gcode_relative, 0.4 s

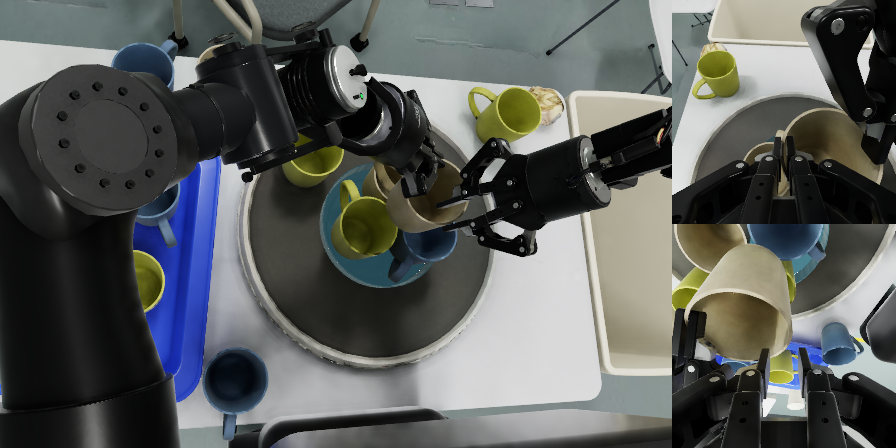R 297 -79 298, -9 49 -87, -97 -23 -3, 25. L 376 -74 268, 2 -71 -71, -100 -6 3, 7. Camera 149 207 874, 21 -24 -95, 0 -97 24

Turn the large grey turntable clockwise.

T1 G91 G1 X1.4 Y-24.3 Z-1.6 A-0.2 B2.1 C-5.3 S26.2
T2 G91 G1 X0.2 Y14.5 Z-0.7 A0.0 B0.0 C1.5 S0.0
